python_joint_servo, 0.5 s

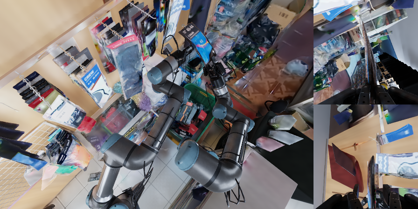R joints 26 -105 132 -88 40 -204, 486 -523 515, 83 7 56, 53 24 -81, 52. L joints 33 -43 40 -173 -108 -246, 570 -474 568, 25 -97 -6, -36 -15 92, 7. Camera 139 -9 1252, 31 -16 -94, -47 -88 0
right.servo_j([0.460, -1.830, 2.297, -1.542, 0.691, -3.562])
right.gripper.move(0.052)
left.servo_j([0.573, -0.752, 0.702, -3.027, -1.890, -4.285])
left.gripper.move(0.007)

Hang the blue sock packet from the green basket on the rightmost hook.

right.servo_j([0.479, -1.823, 2.275, -1.505, 0.699, -3.589])
left.gripper.move(0.000)
